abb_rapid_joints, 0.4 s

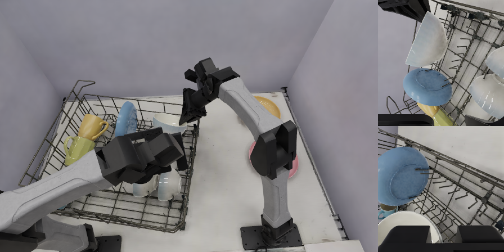R joints 24 119 118 -64 -35 23, 358 -22 198, 8 66 -75, 20 -75 -64, 5. L joints -66 84 90 -75 -41 23, 218 116 270, 71 1 -71, -70 -16 -70, 74. Camera -105 -21 844, 57 -3 -82, -6 -100 0
T_ROB_R: MoveAbsJ [24.3,119.1,118.0,-64.2,-34.7,22.6], vmax, fine, tool0;
T_ROB_R: g_MoveTo 5.1;
T_ROB_L: MoveAbsJ [-66.4,83.7,90.2,-74.7,-40.7,22.6], vmax, fine, tool0;
T_ROB_L: g_MoveTo 74.0;

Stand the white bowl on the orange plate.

T_ROB_R: MoveAbsJ [18.1,114.1,119.0,-68.0,-29.4,24.1], vmax, fine, tool0;
T_ROB_R: g_MoveTo 0.0;
T_ROB_L: MoveAbsJ [-63.5,82.4,92.0,-78.0,-35.6,13.6], vmax, fine, tool0;
